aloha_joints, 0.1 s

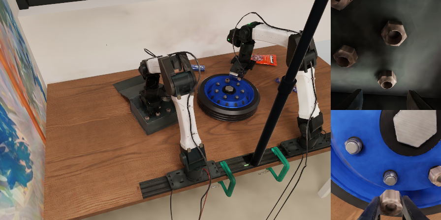R joints 18 119 107 -77 -1 -114, 386 -134 129, -1 -1 -100, 76 65 -2, 21. L joints 7 117 85 -59 -9 81, 365 331 50, -5 16 -99, -96 -29 0, 41. Camera -487 511 912, 68 -21 -70, -29 -96 0
[0.122, 2.042, 1.476, -1.024, -0.164, 1.422, 0.43, 0.312, 2.085, 1.869, -1.349, -0.011, -1.987, 0.22]

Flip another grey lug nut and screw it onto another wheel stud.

[0.136, 2.045, 1.476, -1.033, -0.168, 1.425, 0.43, 0.312, 2.085, 1.869, -1.349, -0.011, -1.988, 0.11]
